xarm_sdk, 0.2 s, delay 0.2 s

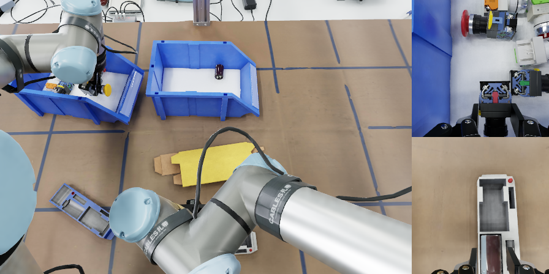R 231 -1 76, 0 -34 -94, -100 -2 1, 36. L 657 326 91, 2 27 -96, 98 -19 -3, 39. Camera 152 2 771, 44 -1 -90, -2 -100 0
right.set_servo_cartesian([231.0, -1.4, 75.6, 179.5, -19.7, -88.5])
right.set_gripper_position(347)
left.set_servo_cartesian([657.1, 326.3, 91.5, -178.2, -15.4, 78.4])
left.set_gripper_position(381)

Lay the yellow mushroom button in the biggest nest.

right.set_servo_cartesian([231.0, -1.4, 75.5, 179.5, -19.7, -88.5])
left.set_servo_cartesian([658.2, 326.3, 99.6, -178.4, -15.5, 78.4])
left.set_gripper_position(219)
